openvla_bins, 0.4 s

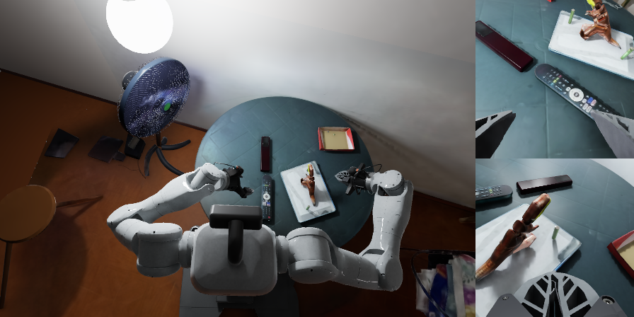R 441 81 1211, -51 -9 85, 54 -80 24, 0. L 36 108 1197, 60 13 79, 54 67 -51, 79. Camera 1251, 1 -46 -89

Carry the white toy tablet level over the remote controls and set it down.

132 139 163 124 120 82 0 201 147 146 141 119 162 255
